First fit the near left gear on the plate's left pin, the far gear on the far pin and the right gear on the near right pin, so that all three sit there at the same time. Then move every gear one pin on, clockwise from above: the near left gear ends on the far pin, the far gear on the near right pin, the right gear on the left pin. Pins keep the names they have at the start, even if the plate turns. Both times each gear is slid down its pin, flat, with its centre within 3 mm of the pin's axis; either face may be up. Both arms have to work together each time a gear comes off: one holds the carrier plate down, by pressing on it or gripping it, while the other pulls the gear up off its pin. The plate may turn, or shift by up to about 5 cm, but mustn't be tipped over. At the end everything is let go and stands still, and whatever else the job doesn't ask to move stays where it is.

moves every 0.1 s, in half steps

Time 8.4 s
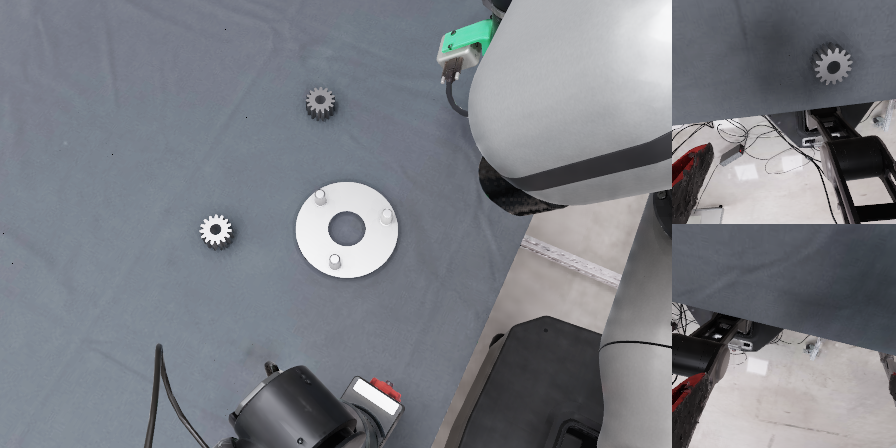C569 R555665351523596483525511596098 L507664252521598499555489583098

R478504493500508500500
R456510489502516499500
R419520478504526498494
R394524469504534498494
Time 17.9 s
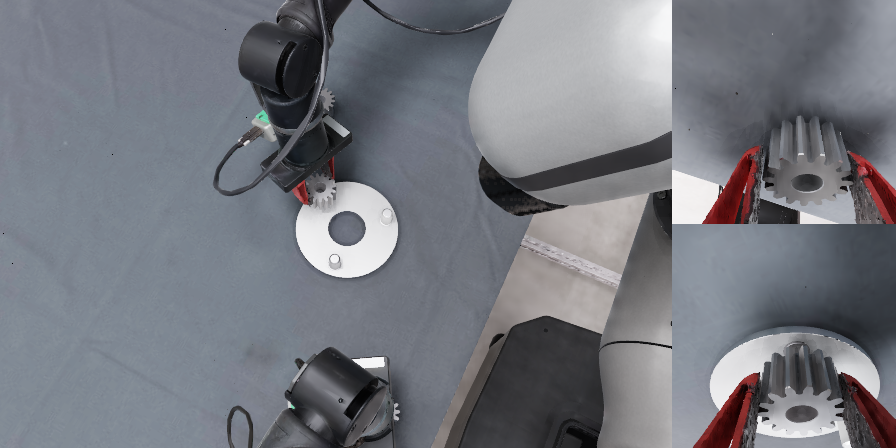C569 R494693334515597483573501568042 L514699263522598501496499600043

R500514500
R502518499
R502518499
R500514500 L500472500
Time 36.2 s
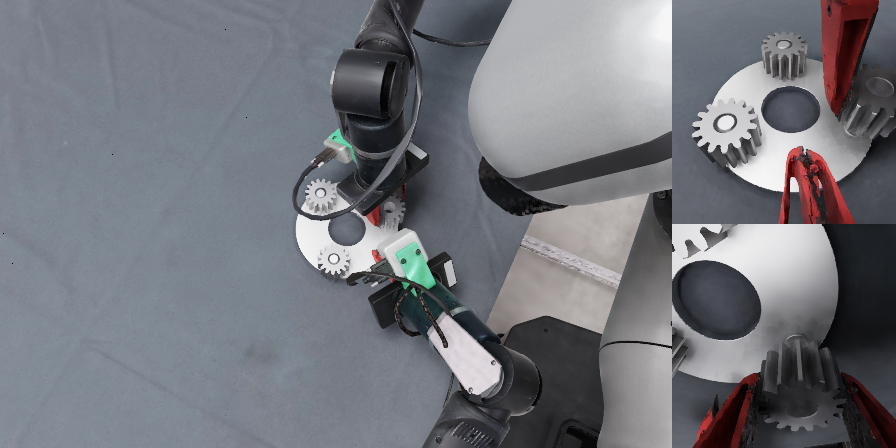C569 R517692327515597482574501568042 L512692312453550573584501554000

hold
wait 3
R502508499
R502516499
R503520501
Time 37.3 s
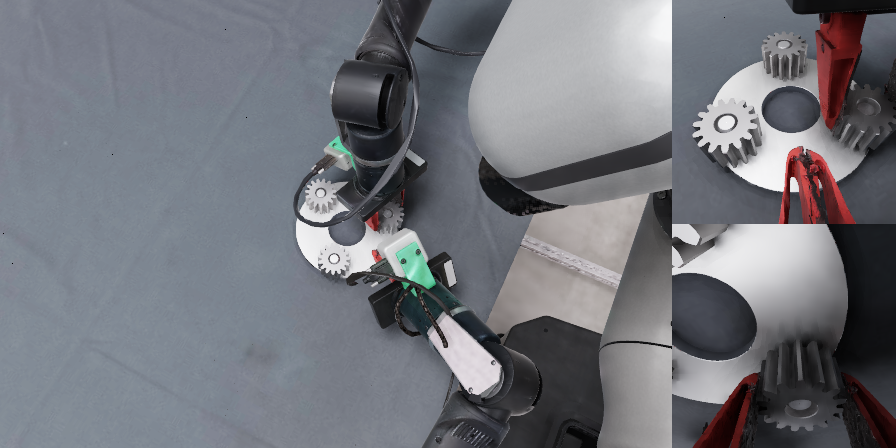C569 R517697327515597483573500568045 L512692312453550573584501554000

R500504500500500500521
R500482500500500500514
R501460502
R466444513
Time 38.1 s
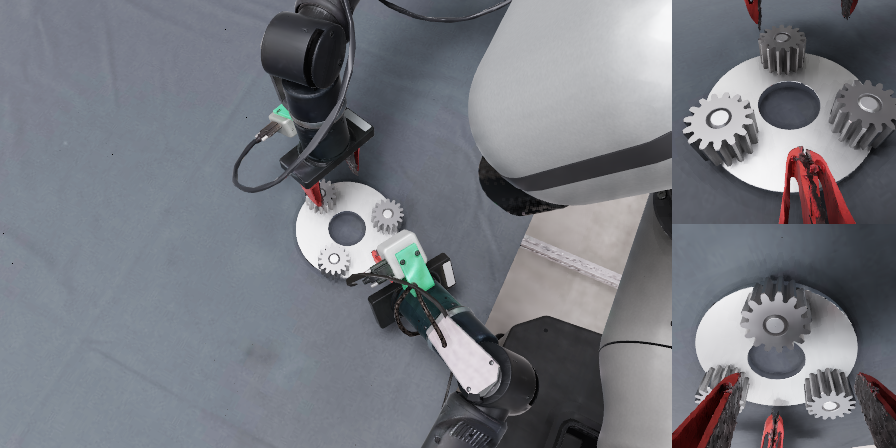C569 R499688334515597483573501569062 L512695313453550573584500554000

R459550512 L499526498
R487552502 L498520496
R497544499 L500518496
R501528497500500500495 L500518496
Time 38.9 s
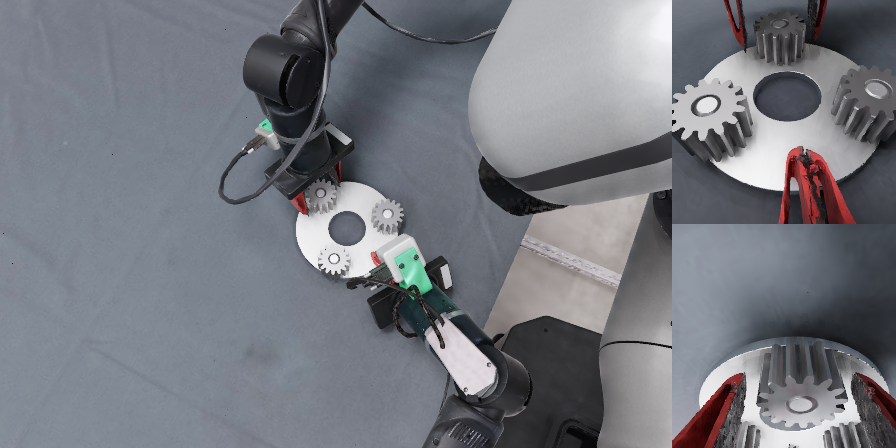C569 R495697334516597483573500568057 L512699314453548574584500554000

L501514493
R501504502 L501514493
R501504502 L501514493
L501514493
L501514493
L501512493
L501512493
L501512493
L501512493
L501512493
L501512493
L501512493
L501512493
L501512493
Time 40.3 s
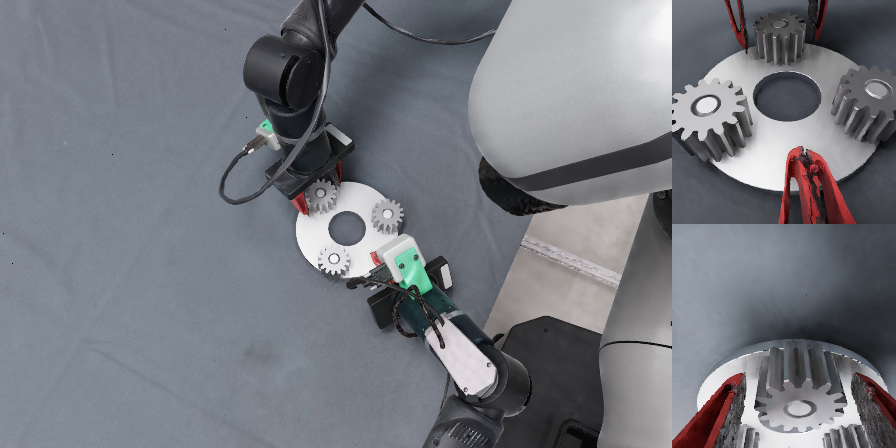C569 R495698334516597483573500568057 L512699314453548574584500554000

R498496501500500500471 L501512493
R496494502500500500471 L499512494
R496496502498500501484 L501512493
R496498502500500500487 L501512493
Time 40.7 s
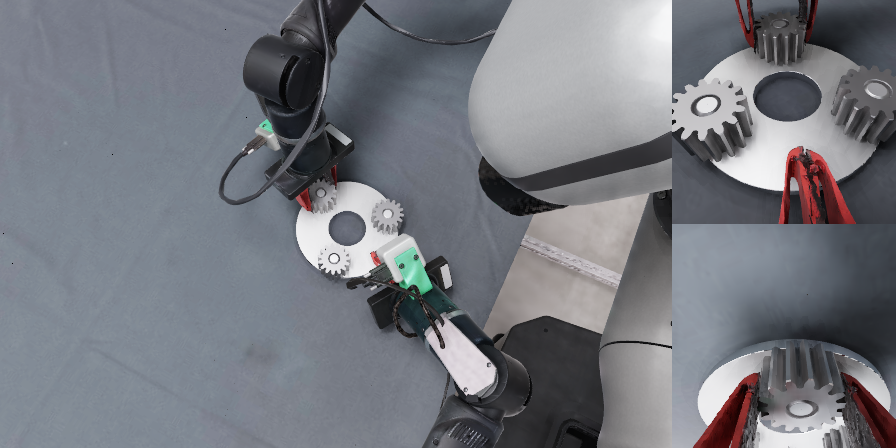C569 R495698334516597483573500569042 L512699314453548574584500554000

R496488502500502500487 L501512493
R496476502500502500487 L499512494
R495468503 L499512494
R496464502 L501512493
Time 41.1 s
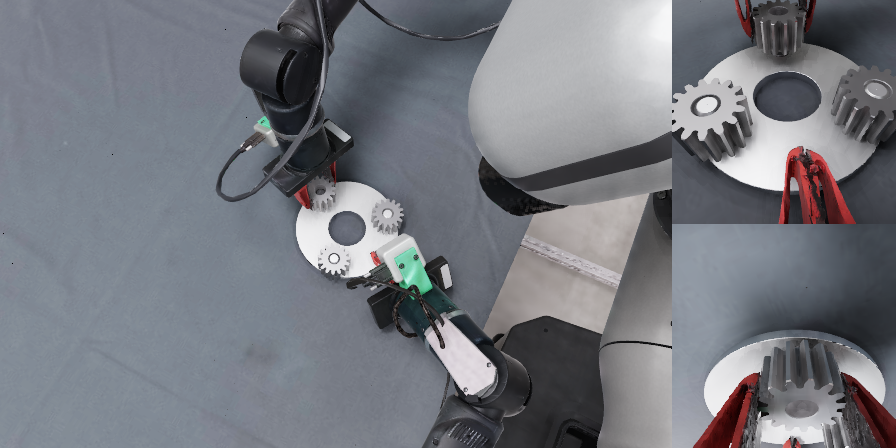C569 R495695334516597483573500568042 L512699314453548574584500554000

R496466502 L501512493
R496466502 L501512493
R501454506 L501512493
R505440511 L501512493
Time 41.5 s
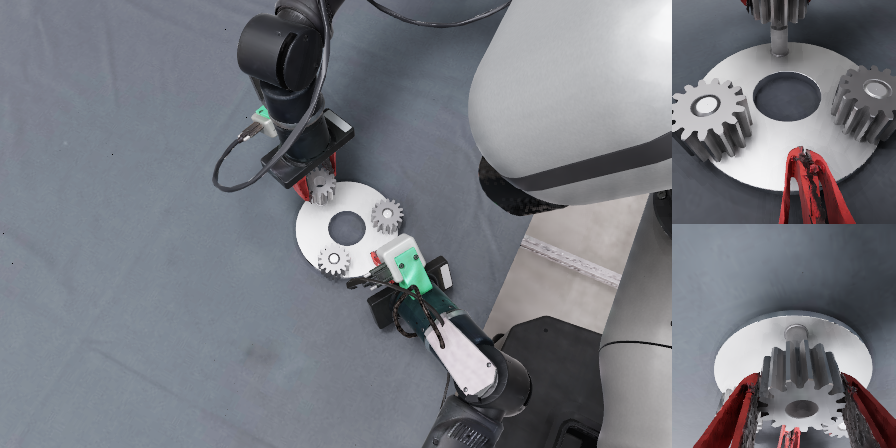C569 R495688334516597483573500568042 L512699314453548574584500554000

R538450539 L501512493
R566468567 L501512493
R586490584 L501512493
R584502585 L501512493
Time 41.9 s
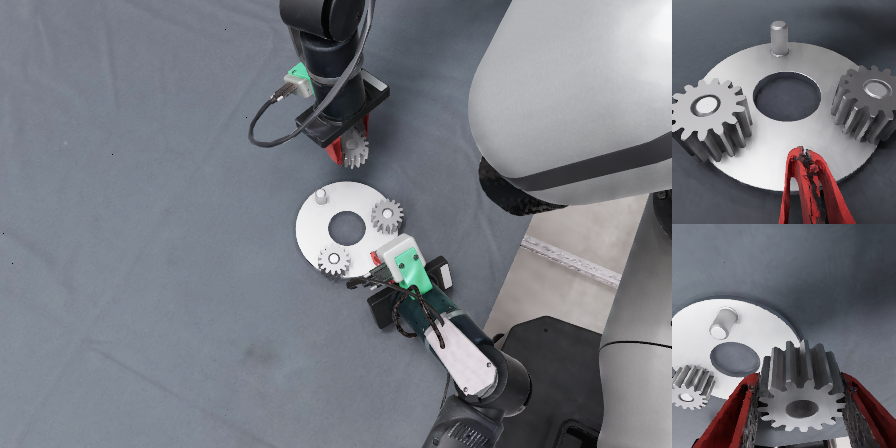C569 R507683346516597483573500569042 L512699314453548574584500554000

R559534558 L501512493
R532560533 L501512493
R513562507 L501512493
R504554500 L501512493
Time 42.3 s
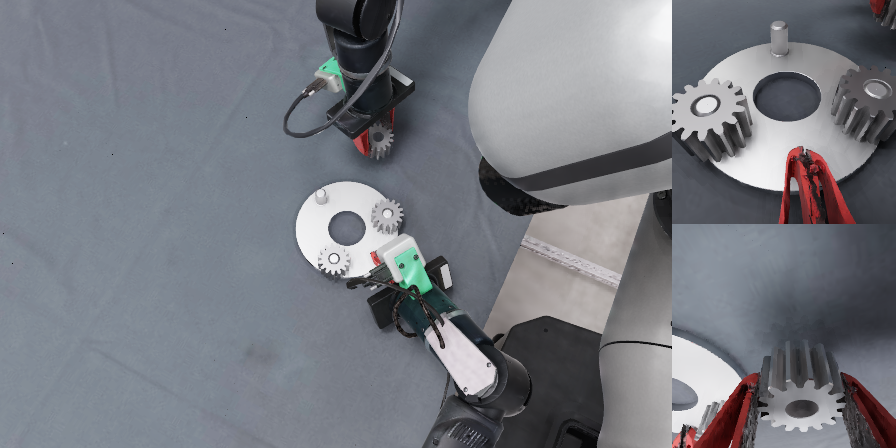C569 R514694352516597483573499568042 L512699314453548574584500554000

R500536500 L501508493
R498524496 L501504493
R498514496 L501502493
R497510495 L501500493
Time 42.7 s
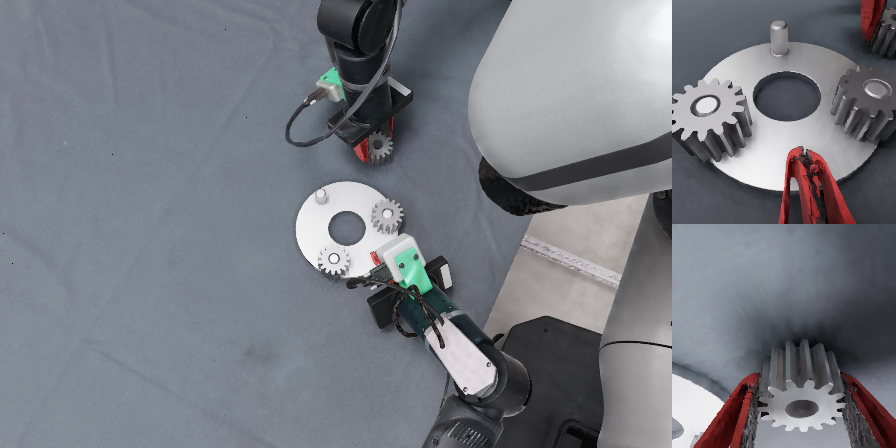C569 R514699352517597483574499568042 L512699314453548574585500553000

R495504496 L499500494
R495498496 L499500494
R496496497 L500500496
R496496497 L500500496
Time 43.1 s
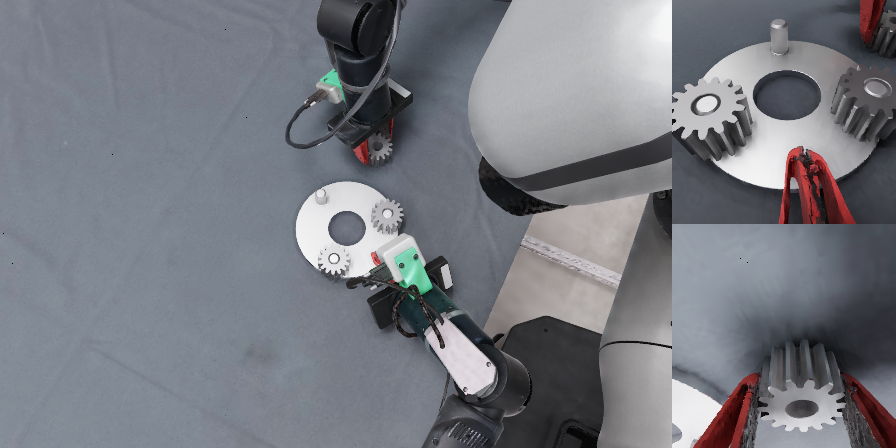C569 R514700352517597483574499568042 L512699314453549574584500553000

R496496497 L500500496
R496496497 L500500496
R497496499
hold
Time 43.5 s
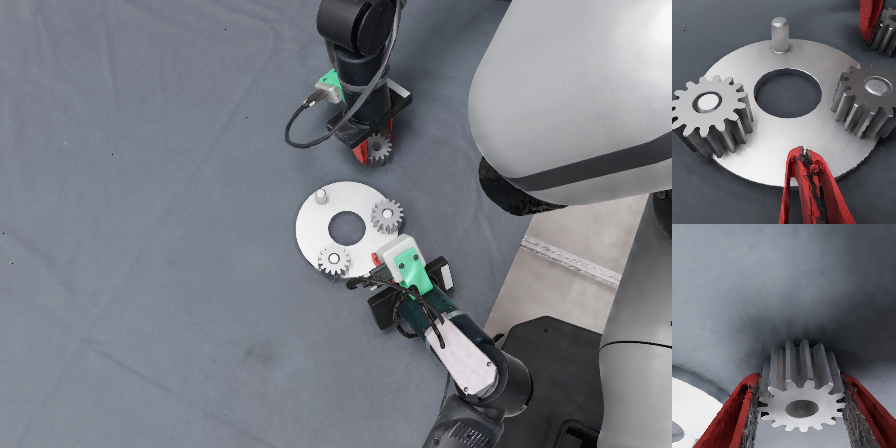C569 R514700352516597483574500568042 L512699313453549573584500554000

hold
hold
hold
R500500500500500500521
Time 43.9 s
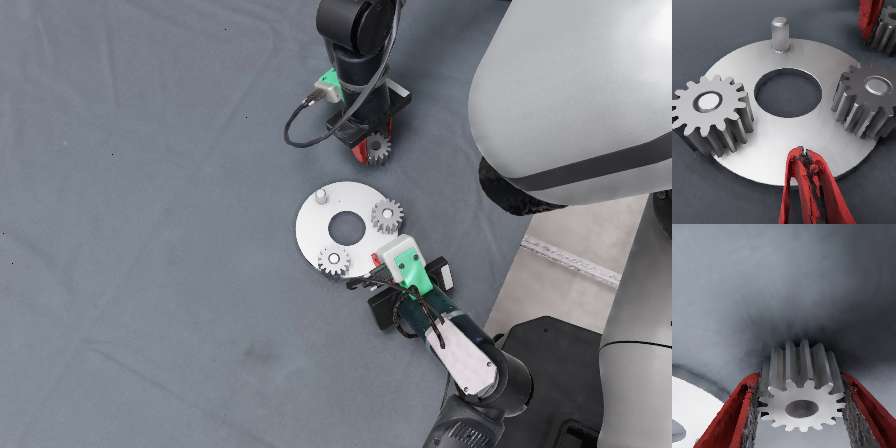C569 R514699352516597483574500568045 L512699313453549573584500554000

R500500500500500500521
R500480500500500500514
R502460499
R491444473
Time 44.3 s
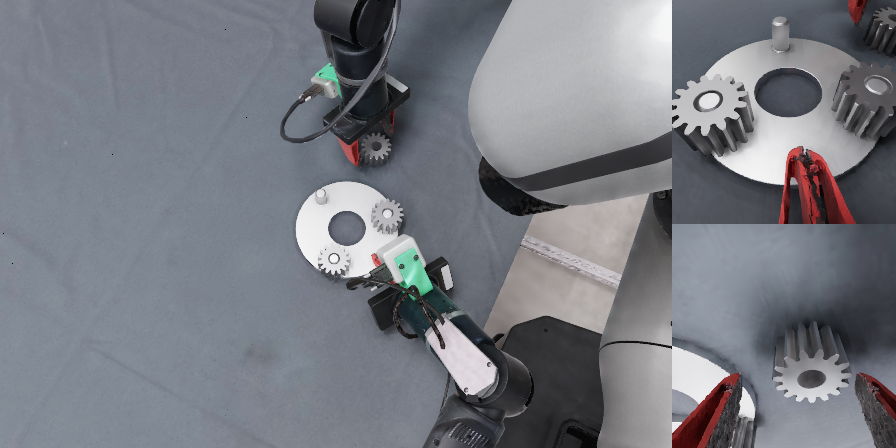C569 R513694351515597483574500568062 L512699313453549573584500554000

R486440451
R474460410
R463484384
R461496370497494499500
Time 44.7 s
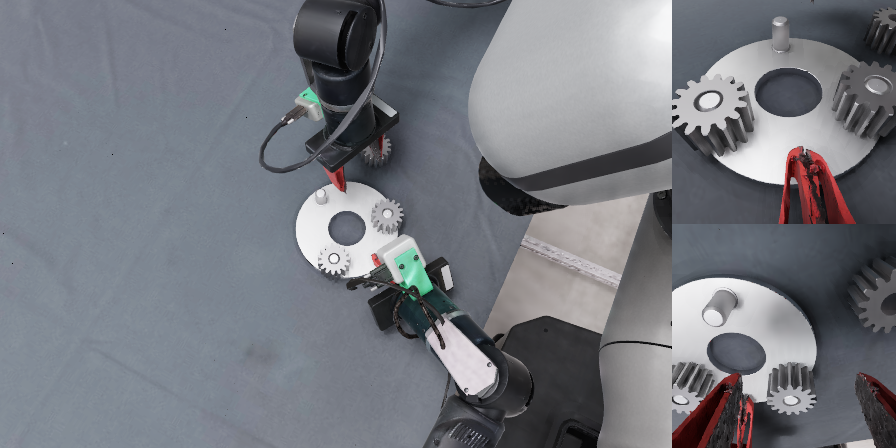C569 R507687335515597483574500567062 L512699313453549573584500554000

R461498371
R469504386
R472510397
R483532432
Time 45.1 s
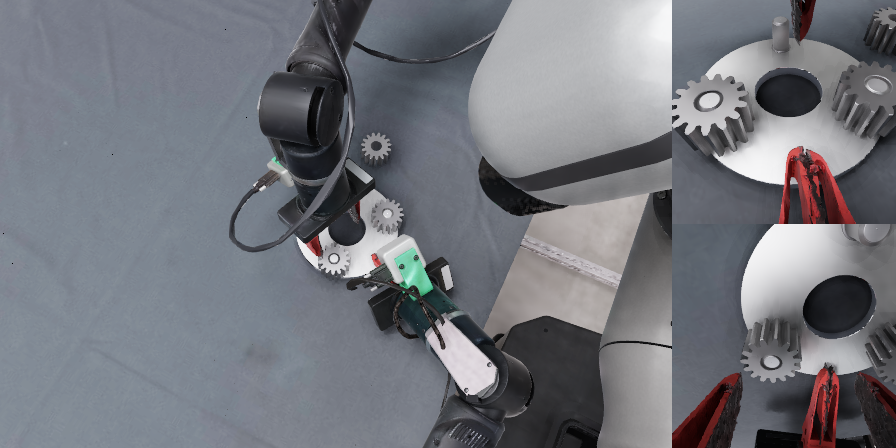C569 R500688315515597482573501568062 L512699313453549573584500554000

R492548462
R502550486
R504542495
R504528498502500499495
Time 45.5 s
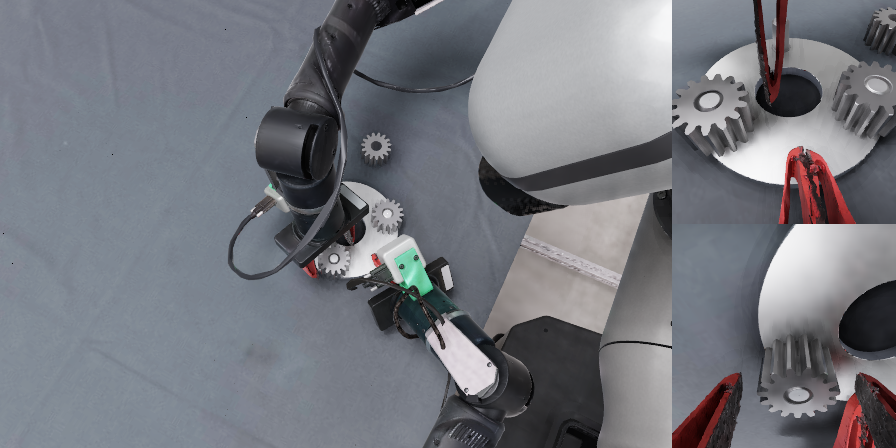C569 R499696312516597483573500568061 L512699313453549573584500554000

R504520498502500499495
R502510499
R503506501
R503504501
R503504501
R503504501
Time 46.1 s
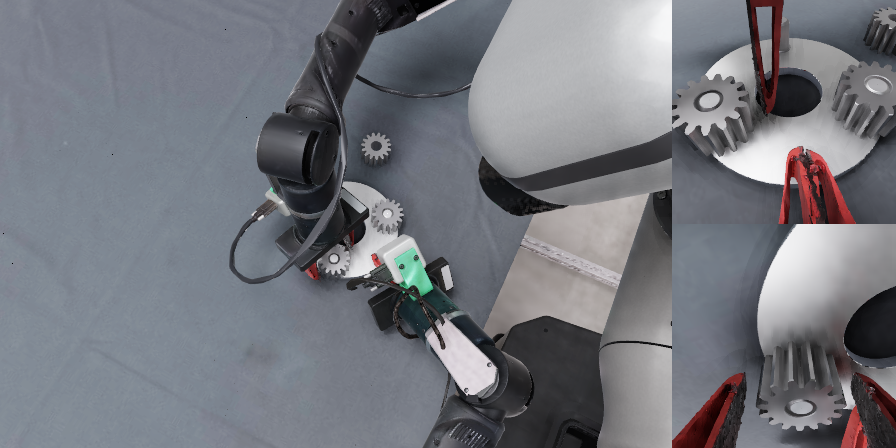C569 R499697311516597483573500568057 L512699313453549573584500554000

hold
hold
hold
hold
R499498498500500500471 L500504500
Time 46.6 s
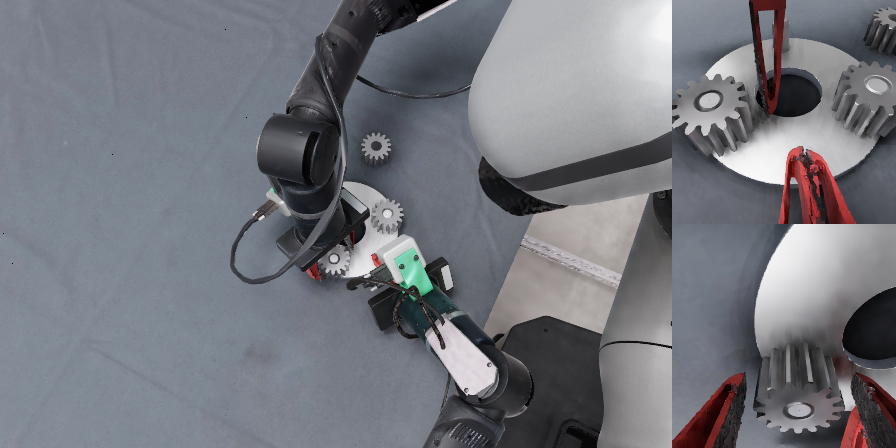C569 R500698311516597483573500568051 L512699313453549573584500554000

R496496497500500500471 L500508500
R497496499500500500484 L500510500
R499498498498500501487 L500514500
R497488499498500501487 L498514501
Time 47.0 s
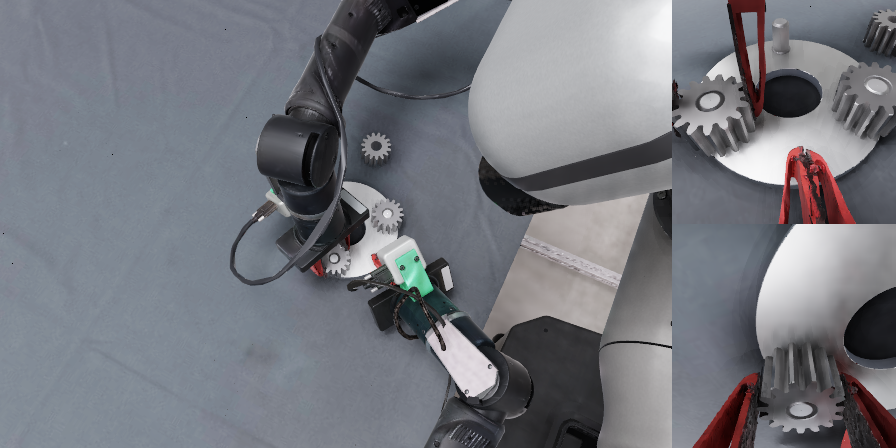C569 R499698311516597483573500568042 L512699313453548574584500554000

R500478500499500498487 L500512500
R496470502 L500512500
R497466499 L500512500
R497466499 L500512500
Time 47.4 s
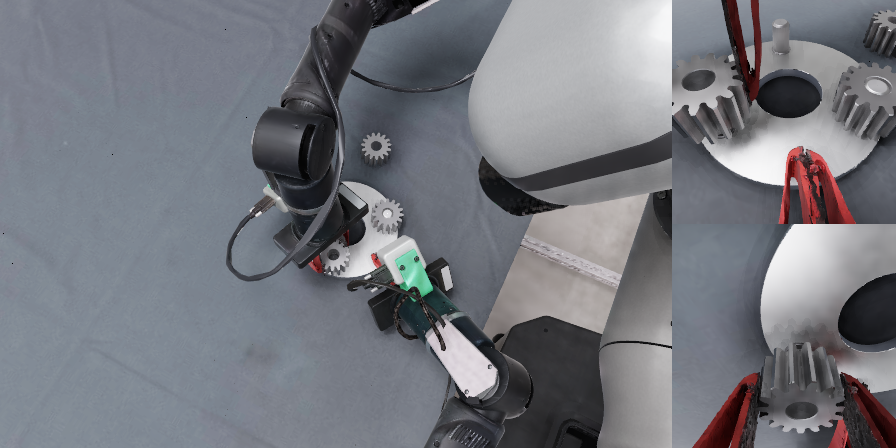C569 R499693311516597483573499568042 L512699313453548574584500554000

R498466501 L499512498
R496454506 L500512500
R497442513 L500512500
R490452550497502504490 L499512498
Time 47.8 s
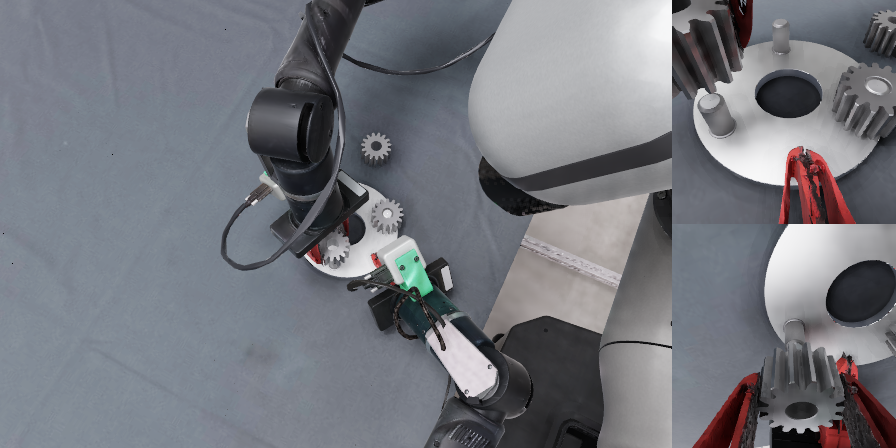C569 R499685313516597483572500569042 L512699313453548574584500554000

R484470587496502505490 L499512498
R483488603497504504490 L500512500
R484494596497506504490 L500512500
R490510568498506501490 L500512500
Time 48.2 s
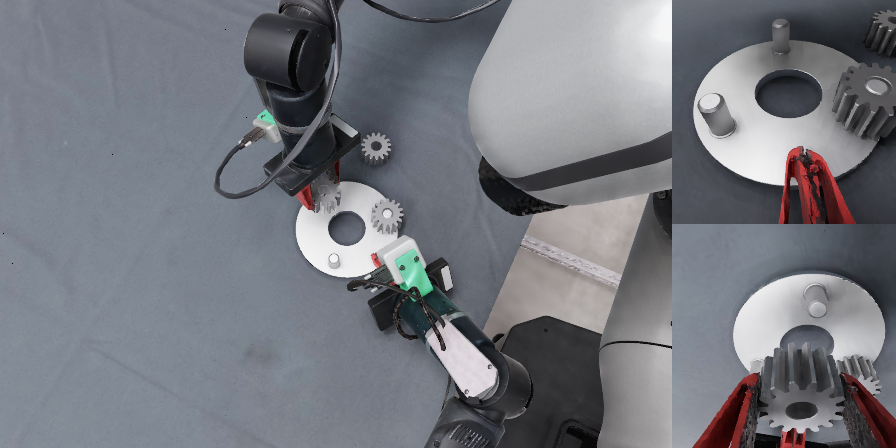C569 R496683330513597481573503569042 L512699313453548574584500554000

R492520547 L500512500
R497522520 L499508498
R498522505502502499490 L500504500
R498514501 L500502500
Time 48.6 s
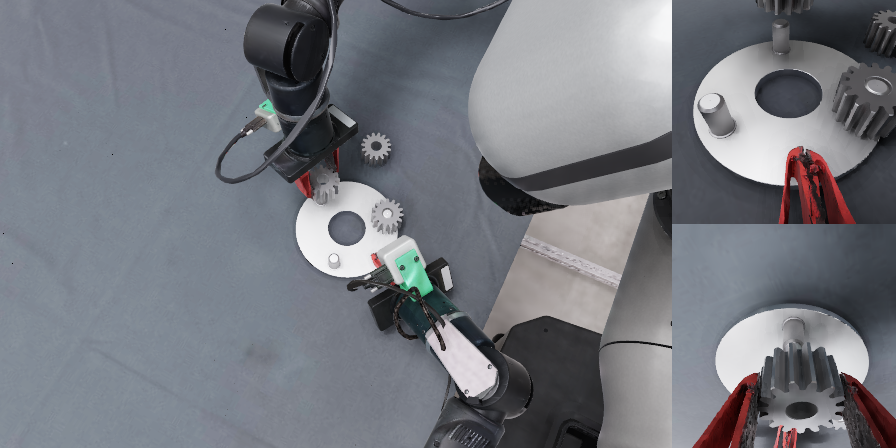C569 R496688334514597481574502567042 L512699313453548574584500554000

R499508498 L500498500
hold
hold
R497498499
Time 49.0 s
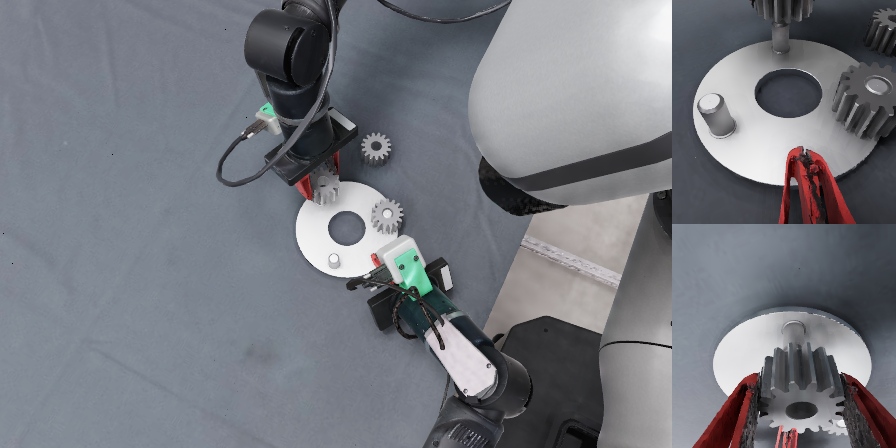C569 R496689334514597481574502567042 L512699313453549574584500553000

R497498499
R499496498
R499498498
hold
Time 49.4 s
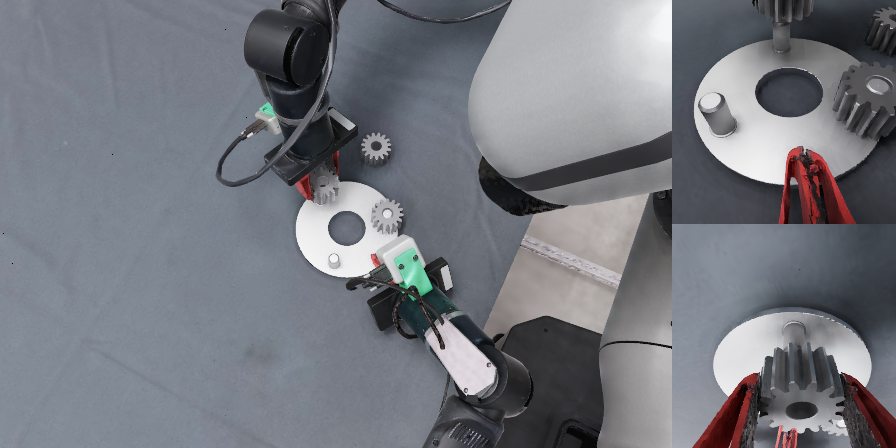C569 R496689334514597481574502567042 L512699313453549573584500554000

hold
R496504500502498499490
R494512501505498497490
R496512497
R502510495
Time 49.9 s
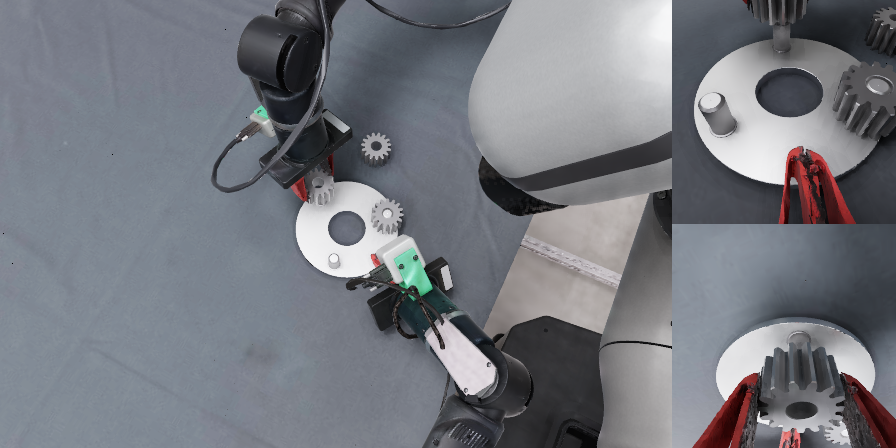C569 R494690334515598484573501568042 L512699313453549573584500554000

R504508498
R503510501
R503510501
R502508499
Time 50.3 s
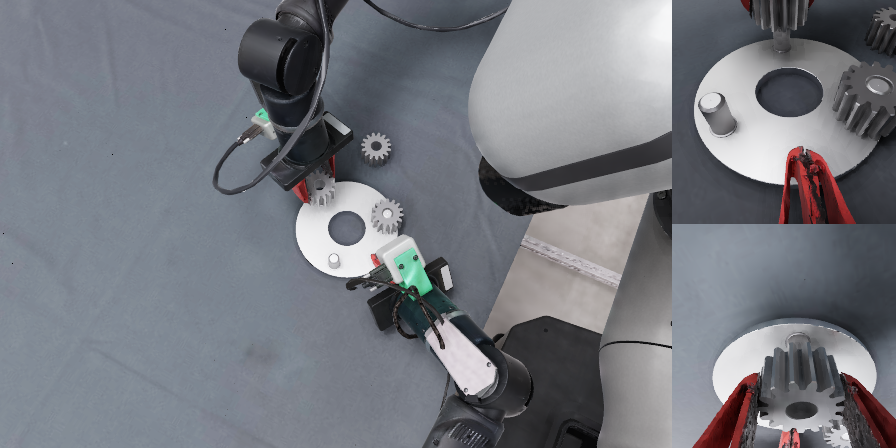C569 R495691334515597483573500568042 L512699313453549573584500554000

R502510499
R502512499
R504510498
R502506499
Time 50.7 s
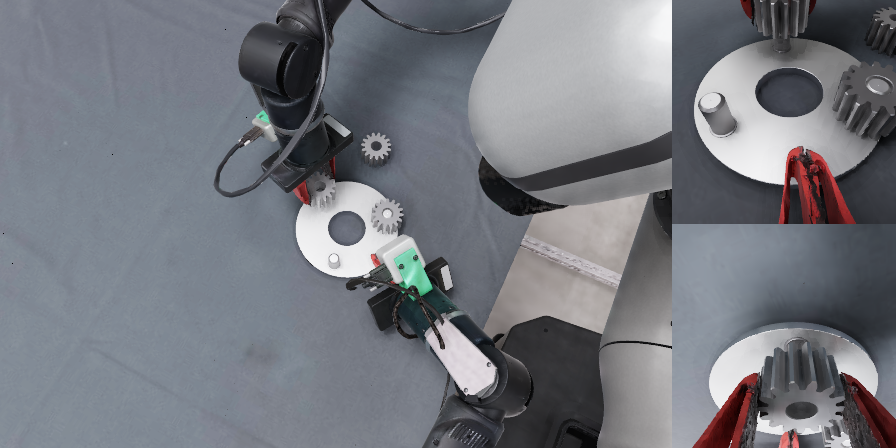C569 R495693334516597484573500568042 L512699313453549573584500554000

hold
hold
R502510499
R502516499
R502520499
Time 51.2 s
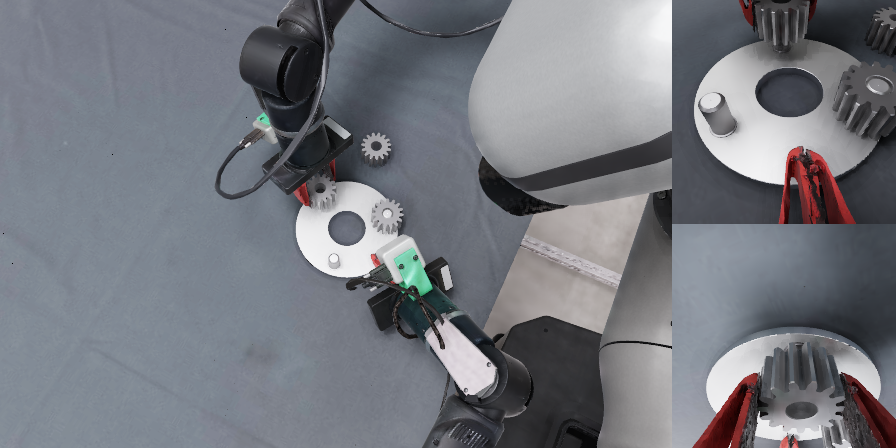C569 R495694334516597484573500568042 L512699313453549573584500554000

R502520499
R502518499
R502516499
R502510499500500500520
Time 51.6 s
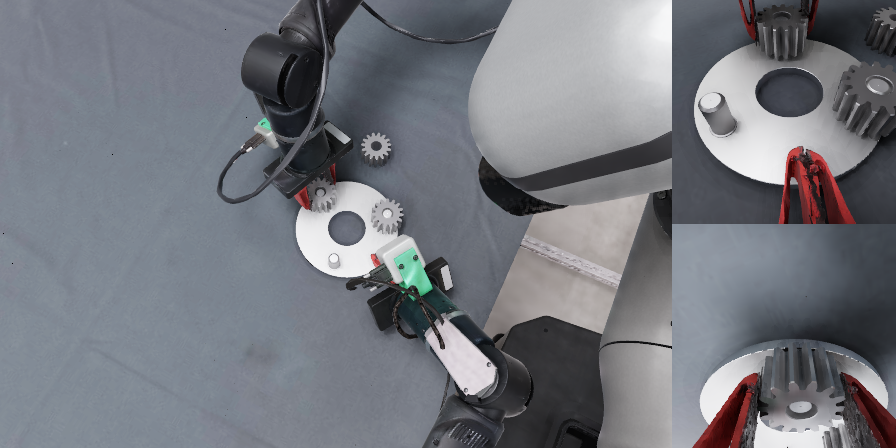C569 R495697334516597484573500568045 L512699313453549573584500554000

R502504499499500498520
R502482499499500498514
R500460500
R535446489
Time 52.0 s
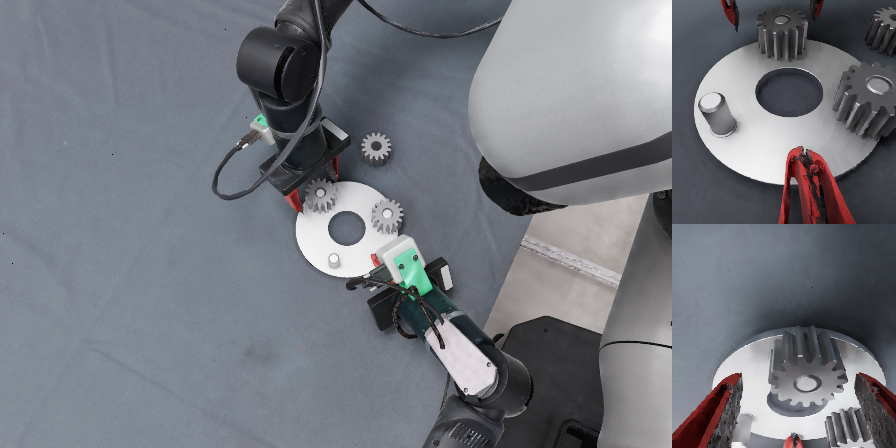C569 R495692333515598483573500568061 L512699313453549573584500554000

R571442480
R601470473
R610498473
R584534480
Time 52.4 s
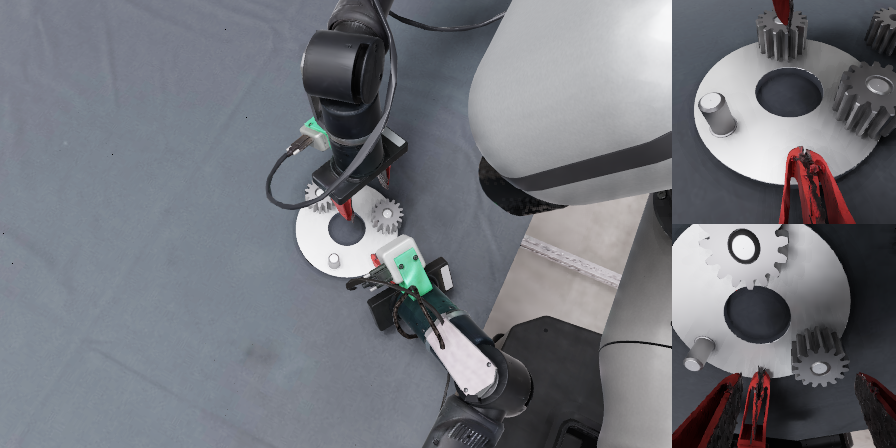C569 R512687327515597483573500568061 L512699313453549573584500554000

R551556490
R521554498
R512544501
R505530504499502498496
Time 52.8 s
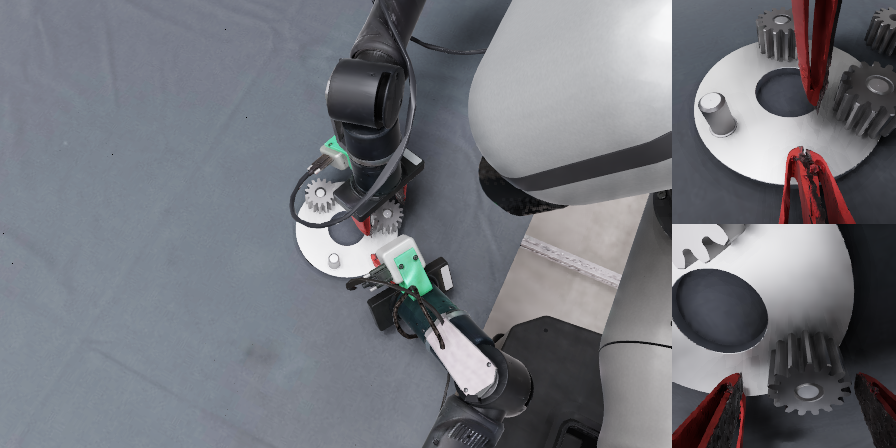C569 R516696326516597483573500569061 L512699313453549573584500554000

R504518503
R504510503
R504506503
R504506503
R504506503
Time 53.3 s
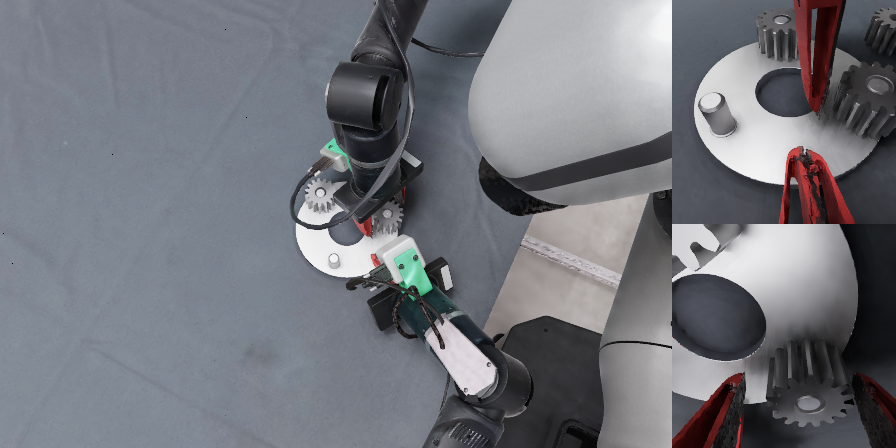C569 R516697326516597483573500569058 L512699313453549573584500554000

R504506503
R503504501
hold
hold
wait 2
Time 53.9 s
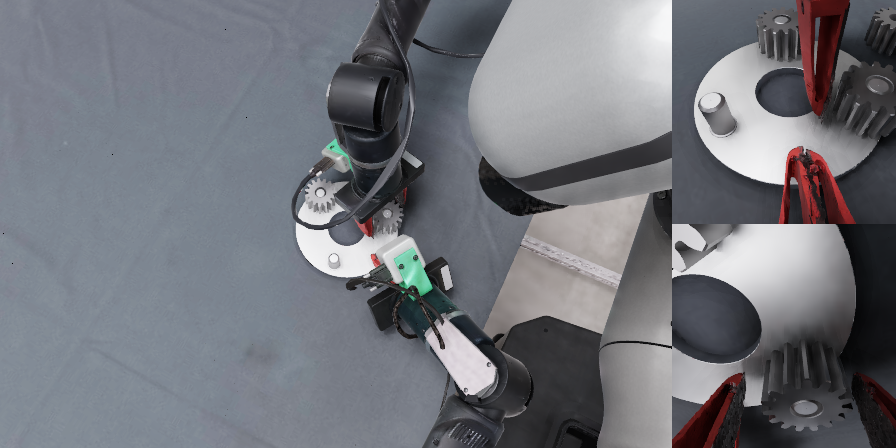C569 R517698326516597483573500568058 L512699313453549573584500554000

R502498504500500500470 L500504500
R504496507500500500470 L500508500
R503498505500500500484 L500512500
R500498504501500502487 L500514500
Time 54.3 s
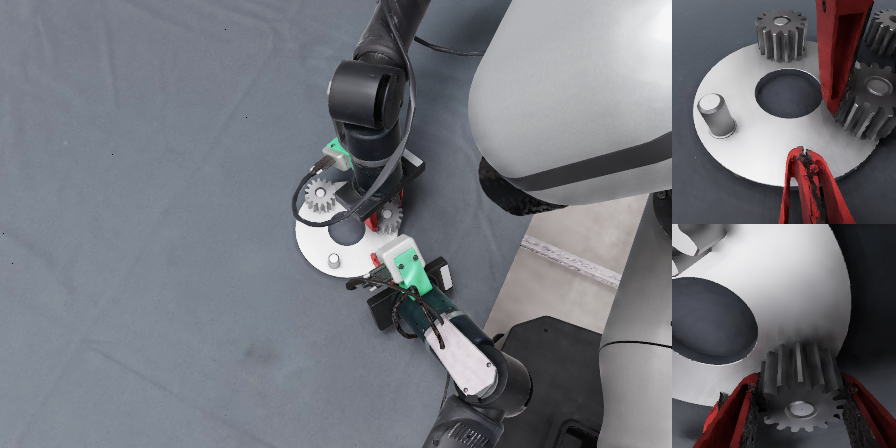C569 R517698327516597482574500568042 L512699313453549574584500554000

R501488502501498502487 L501514497
R501478502500498500487 L501514497
R500470500 L501514497
R498466501 L502514495
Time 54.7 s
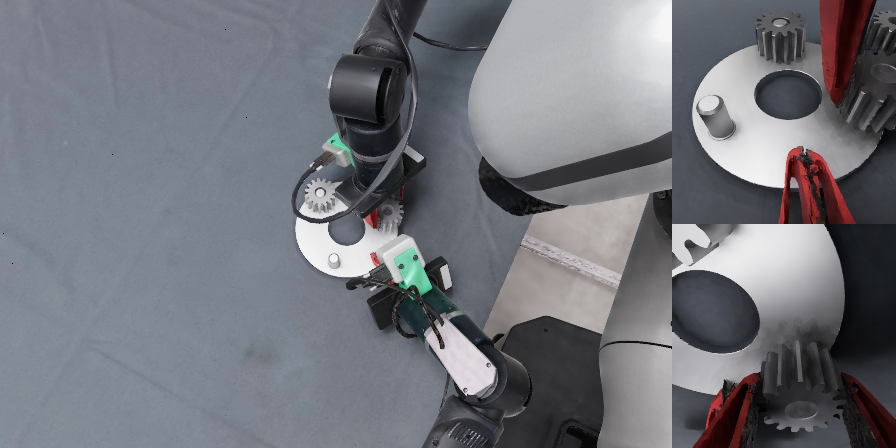C569 R517694327516597482573501568042 L512699314453548574584500554000

R499466503 L500514496
R499468503 L502512495
R495456498 L502512495
R491442491 L502512495
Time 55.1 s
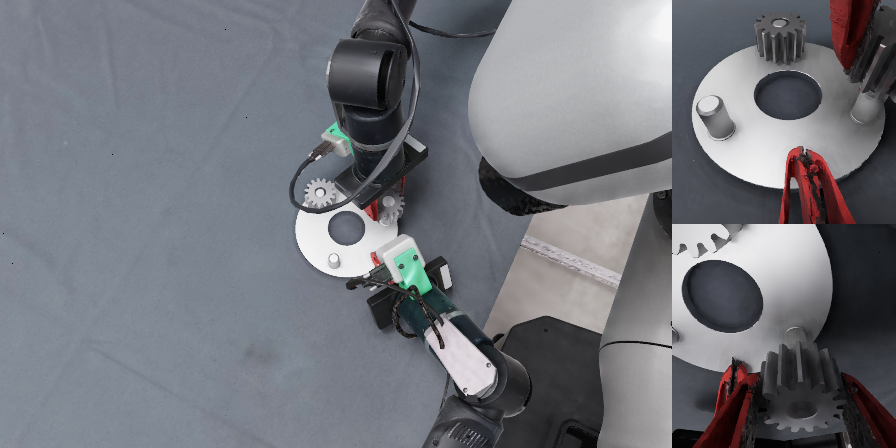C569 R516688327516597482574500567042 L512699314453548574584500554000

R459452465499498503490 L502512495
R432468438496498502490 L502512495
R425484424495498503490 L502512495
R434490428495498503490 L502512495
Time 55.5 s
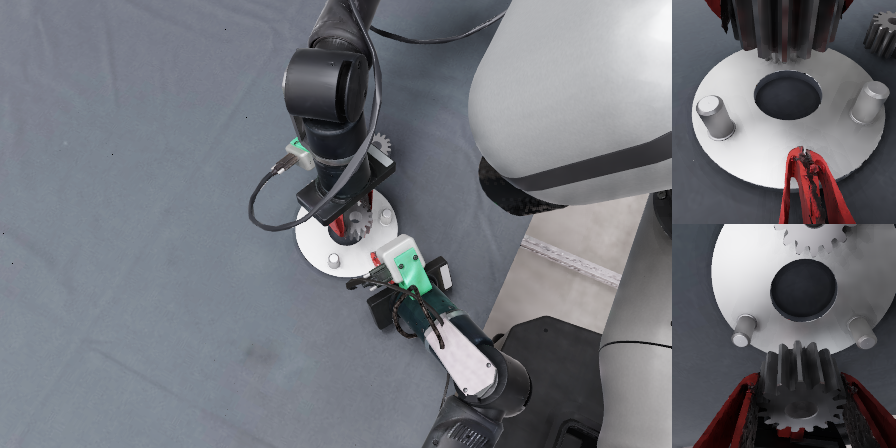C569 R505683318515597481574502567042 L512699314453548574584500554000

R455506447 L502514495
R467518461496498502490 L502512495
R484522477 L502508495
R496522488502498499490 L502504495
